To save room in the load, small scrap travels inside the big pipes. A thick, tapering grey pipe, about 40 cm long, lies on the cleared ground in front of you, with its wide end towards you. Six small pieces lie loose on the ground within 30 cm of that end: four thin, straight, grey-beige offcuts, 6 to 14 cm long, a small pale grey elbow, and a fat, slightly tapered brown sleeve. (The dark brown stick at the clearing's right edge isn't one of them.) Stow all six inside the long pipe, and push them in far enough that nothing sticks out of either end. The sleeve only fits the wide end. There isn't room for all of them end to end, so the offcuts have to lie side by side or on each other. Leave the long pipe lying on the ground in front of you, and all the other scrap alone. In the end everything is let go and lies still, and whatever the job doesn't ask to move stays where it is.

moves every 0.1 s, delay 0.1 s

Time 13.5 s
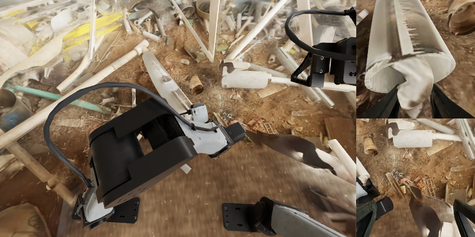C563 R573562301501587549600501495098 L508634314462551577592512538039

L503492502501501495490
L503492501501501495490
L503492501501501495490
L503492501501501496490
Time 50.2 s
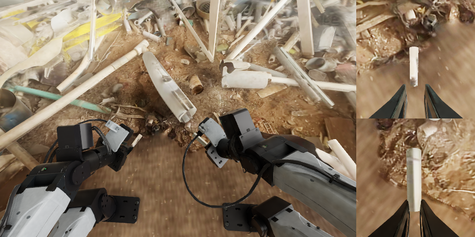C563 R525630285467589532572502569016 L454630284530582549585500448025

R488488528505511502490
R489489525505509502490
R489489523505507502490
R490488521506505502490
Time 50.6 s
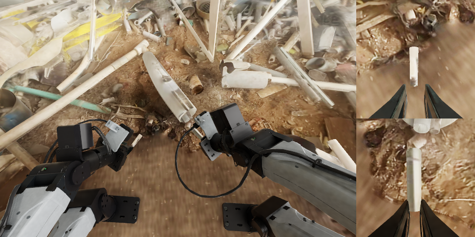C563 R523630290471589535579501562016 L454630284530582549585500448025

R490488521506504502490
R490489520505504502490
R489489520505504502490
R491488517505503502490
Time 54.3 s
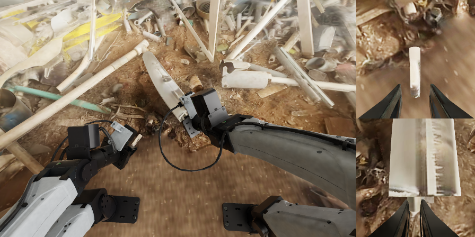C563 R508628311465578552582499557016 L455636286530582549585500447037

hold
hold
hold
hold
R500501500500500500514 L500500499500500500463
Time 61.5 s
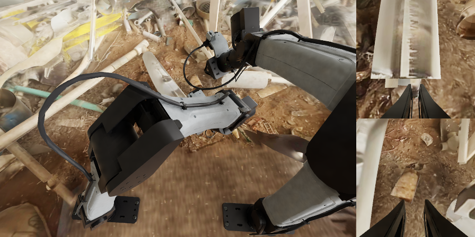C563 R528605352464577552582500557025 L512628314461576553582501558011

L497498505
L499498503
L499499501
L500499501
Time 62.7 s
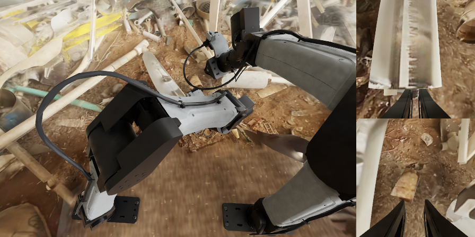C563 R528605352464577552582500557025 L511628315461575554582501557011

hold
hold
hold
hold
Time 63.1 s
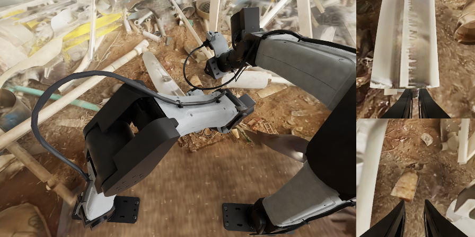C563 R528605352464577552582500557025 L511627315462575555582500557011

hold
R500500500500500500540 L500501500500500500514
R500501500500500500540 L500501500500500500510
R500500500500500500537 L500501500500500500508
R500500500500500500516
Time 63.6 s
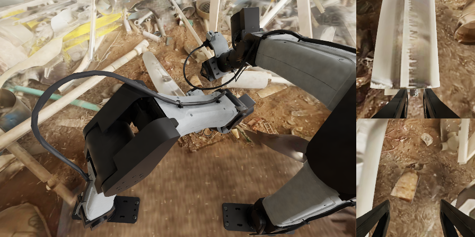C563 R528605352464577552582500557068 L511627315462575555582500557022

R500500500500500500509
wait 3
R497506499499501500500 L507500491
R493511497498502499500 L513500482
R491514496494506497500 L511490472
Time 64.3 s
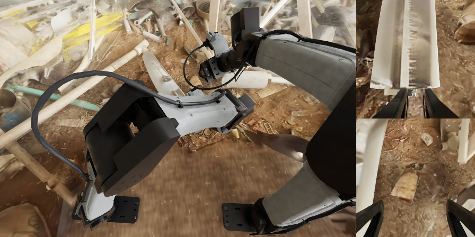C563 R528606352465578552583500556080 L511627315462574555582500557021

R491516495491510494500 L509479465
R490516493489511494500 L490478469
R493513493489511494500 L472479476
R497511492489511494500 L461486480
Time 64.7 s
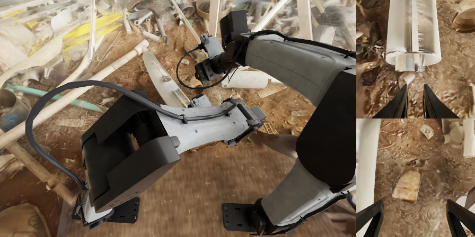C563 R525609352471582549586500551080 L513623306463574556583500555021

R499511491488511494500 L458493483
R497513490488511494500 L461497485
R497513488488511495500 L464498486
R497514488487511495500 L465497487
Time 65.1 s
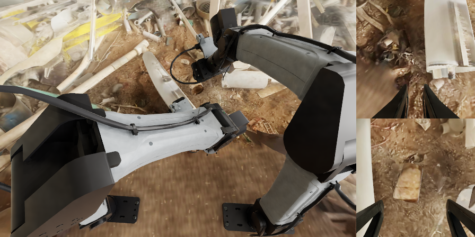C563 R523611352479587544591500542080 L498619299461574555582501557021

R497513488487511495500 L465497488
R497512489487510495500 L465498488
R497513487487510495500 L466498488
R498513486488509495500 L470498490
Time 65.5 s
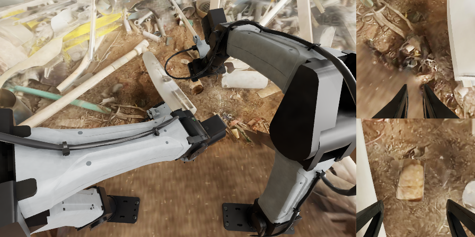C563 R522614352485591537594502534080 L484618295462574555581499558021

R499512486489509495500 L474498491
R499511486490507495500 L478499492
R500508488492505496500 L486500495
R500508489493504497500 L488501496
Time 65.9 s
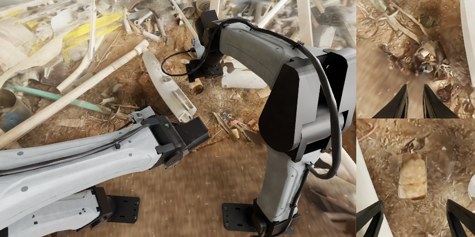C563 R521616350490595531596502527080 L475616292462574555581498558021

R500509490494504497500 L490501497
R499509491494503497500 L490501496
R499509491495502497500 L491501496
R499508492495502497500 L492501497
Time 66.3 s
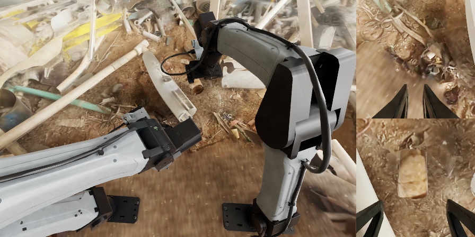C563 R521618350491596528597502523080 L472616291463575555582498558021

R499507492496502497500 L491501497
R499508492496502497500 L492501497
R498507492496501497500 L493501497
R499506492496501497500 L496502498
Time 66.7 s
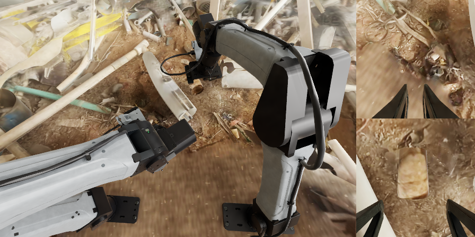C563 R521619349492596526598502521080 L469616290463575555582498558021

R499505492497500497500 L498502499
R499504492497500497500 L500502499
R499504493497500497500
R499504493497500497500
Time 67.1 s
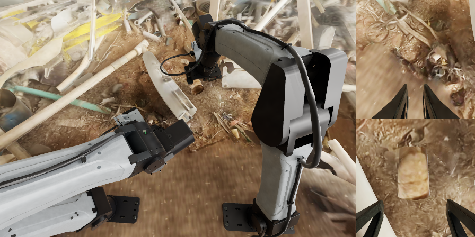C563 R520619349492596525598502521080 L468616289463575555582498558021

R499503494498500498500
R501502496
R502502498
R502501498
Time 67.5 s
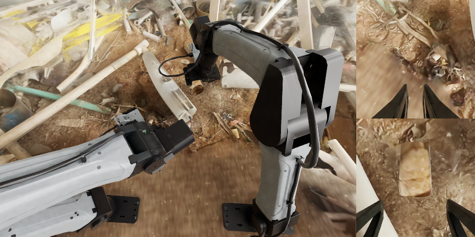C563 R520620348494597524598501521080 L468616289463575555582498557021

R501501498
R501501498
R501501498
R501501498
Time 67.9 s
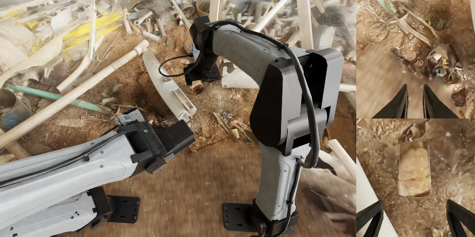C563 R520620348494597524598500521080 L468616289462575555582499557021

hold
hold
hold
R500498501
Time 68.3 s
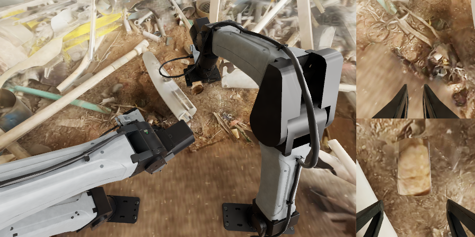C563 R520621347495597523598500521080 L468616289462575555582500557021

R500498501
R499507505
R498515507
R497520509
R497524508
R498525507
R498523505
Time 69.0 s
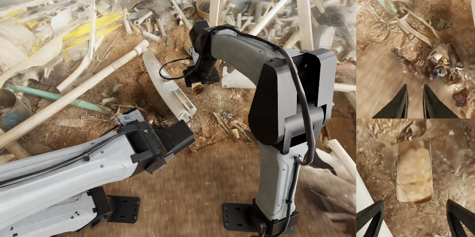C563 R520624348495597524598500521080 L468616289462575555582500557021

R498519506
R498517506
R498517505
R499518504
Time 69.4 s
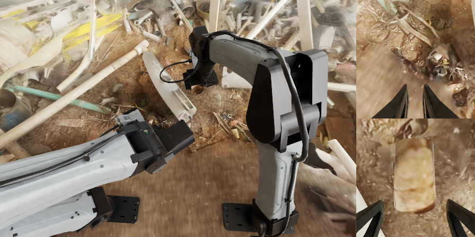C563 R520628349494597524598500521080 L468616289462575555582500557021

R499517503
R499514503
R499511503
R499509503
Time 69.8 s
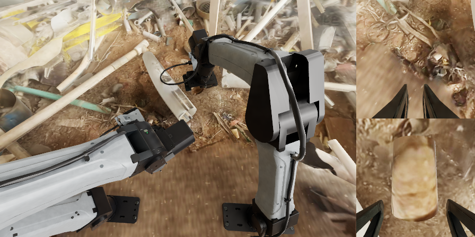C563 R519630349494597524598500521080 L468616289462575555582500557021

R499509503
R499508502
R499505501
hold
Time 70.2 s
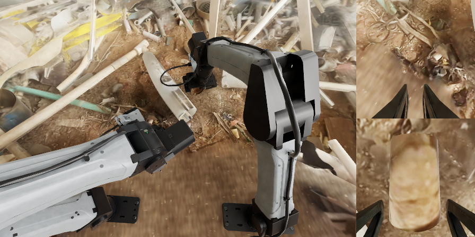C563 R519633349495597523598500521080 L468616289462575555582500557021

R499498502
R500498501
R500498501
R499498501
R499498500
R499498500
R500498501
R500498501
hold
R499498500500501500464
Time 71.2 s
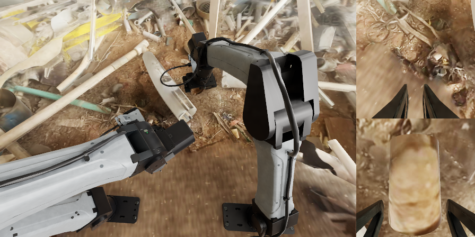C563 R519633350495597523598500521080 L468616289462575555582500557021

R499498500500501500464
R500498500500501500480
R501498501500501500488
R500498501500500500487
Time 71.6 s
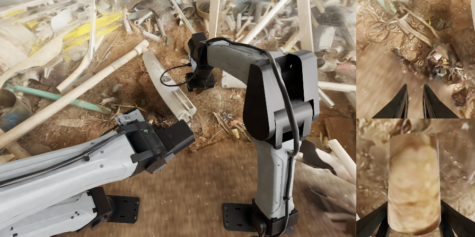C563 R519633350495597523598500521057 L468616289462575555582500557021

R500499500500500500487
R503491494
R506482487
R511477475500497500490
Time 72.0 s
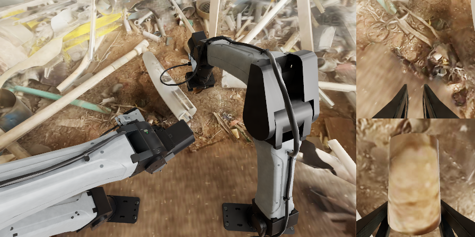C563 R519632350495597523598500521057 L468616289462575555582500557021

R515472464501494500490
R515469463502492500490
R515470466504491501490
R515477466504490501490
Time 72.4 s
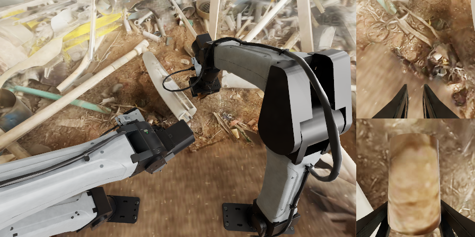C563 R523627339496598520597499524057 L468616289462575555582500557021

R517484461503489501490
R516486460503489501490
R514485461504489502490
R513485462505489502490
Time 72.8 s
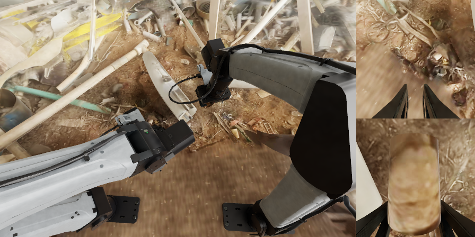C563 R529624326494598519595499531057 L468616289462575555582500557021

R512487461505488502490
R511490460504488502490
R510492459504488502490
R506494457503488502490
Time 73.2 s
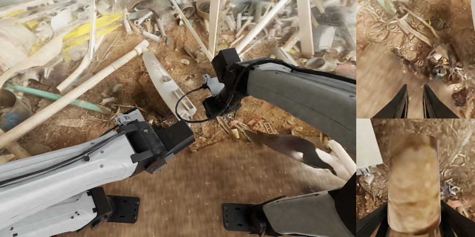C563 R533621312492598519592500540057 L468616289462575555582500557021

R502496456503489502490
R499497456503489502490
R487504464502489501490
R476509474501488501490
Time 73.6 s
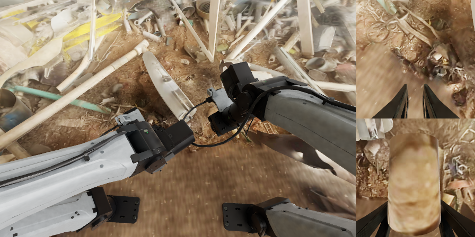C563 R535620299490597520589499547057 L468616289462575555582500557021

R472512483501490501490
R478512489501493501490
R486514496501497501490
R491516501
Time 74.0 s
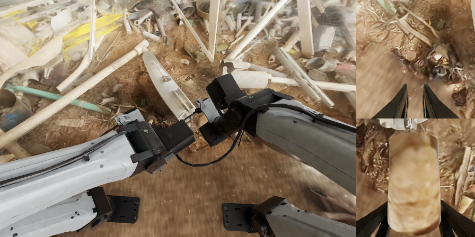C563 R527622294487597519583500556057 L468616289462575555582500557021

R495517502501499501490
R496516501
R496513501501498501490
R495512501
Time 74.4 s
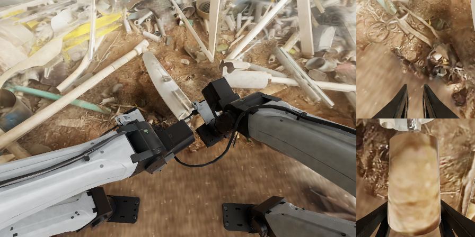C563 R526626294487597519582500557057 L468616289462575555582500557021

R494512501
R495512500501497500490
R496510499
R498508497
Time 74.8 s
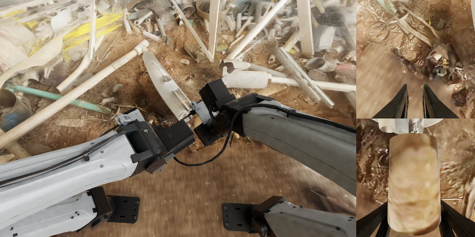C563 R524628296487597519582500558057 L468616289462575555582500557021

R499506497
R500506496
R501506496
R501506495
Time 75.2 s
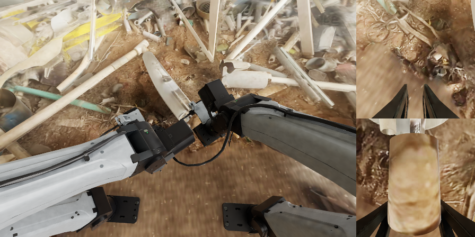C563 R524629296486597520582500558057 L468616289462575555582500557021

R501504496
hold
hold
hold
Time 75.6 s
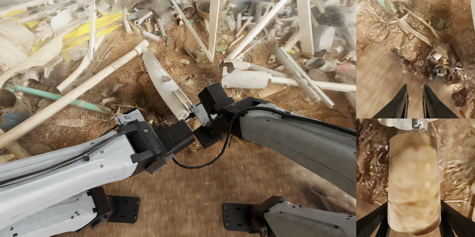C563 R524630295486597519581500558057 L468616289462575555582500557021

hold
hold
hold
R494498508
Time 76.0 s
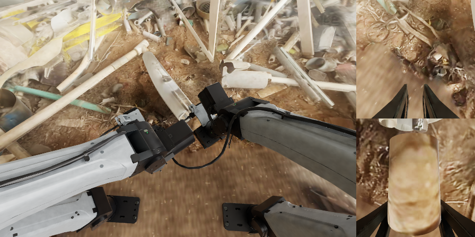C563 R524630295486597519581500559057 L468616289462575555582500557021

R487497516
R481497525
R477496531
R484496523
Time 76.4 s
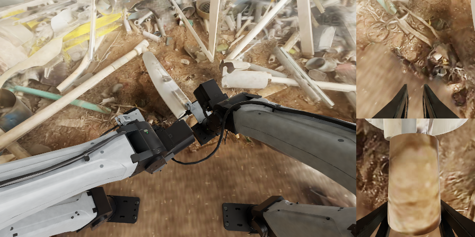C563 R521631299486597519580500560057 L468616289462575555582500557021

R485496522
R485496521501502502490
R484496524501502502490
R486496521502502502490
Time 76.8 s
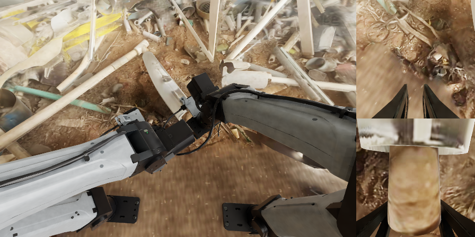C563 R517631303487598517579499561057 L468616289462575555582500557021

R487496519502503502490
R487495518502503502490
R487496519502503503490
R485496522503503503490
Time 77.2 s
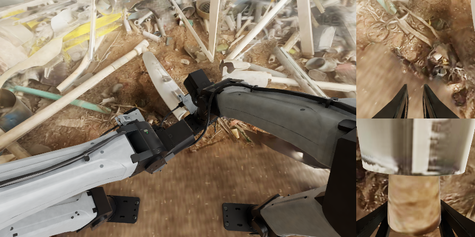C563 R516631305488598516579499561057 L468616289462575555582500557021

R486496521504502503490
R486496521503502503490
R487496519503502503490
R489496517503503503490
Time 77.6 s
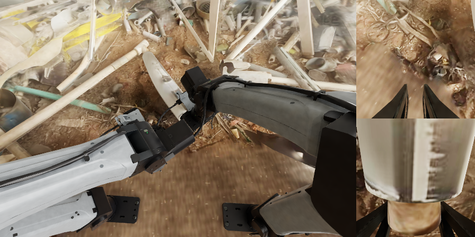C563 R514631308488598517579499561057 L468616289462575555582500557021

R491496514503503503490
R492497512502503503490
R492497512502502503490
R492497512502502503490
R492497512502502503490
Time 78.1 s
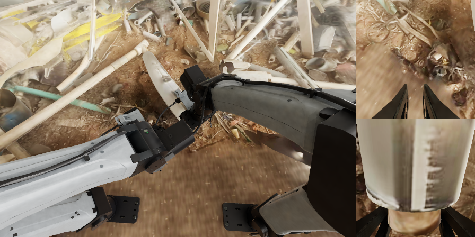C563 R513630309488598517579499561057 L468616289462575555582500557021

R493497510502502503490
R495498507502502502490
R497498504
R497498504
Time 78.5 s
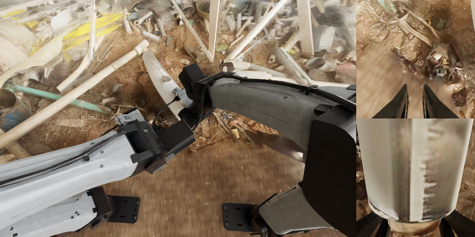C563 R512630311487598518580500559057 L468616289462575555582500557021

R497498504
R498498504
R498498504
R499499503
